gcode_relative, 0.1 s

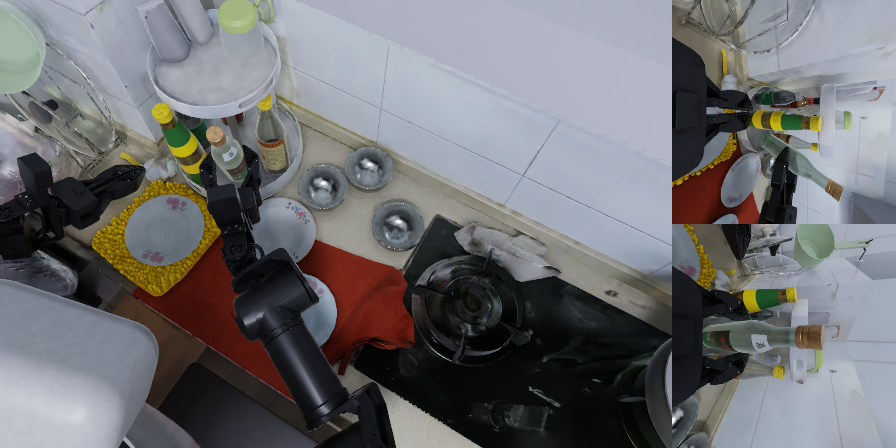R 526 231 184, 73 68 -11, 68 -73 2, 55. L 411 374 151, 92 -13 -37, -14 -99 0, 0. Camera 175 -227 974, 37 22 -90, 52 -86 0

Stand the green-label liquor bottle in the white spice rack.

T1 G91 G1 X0.3 Y1.8 Z-11.4 A-0.2 B0.6 C0.0 S15.0
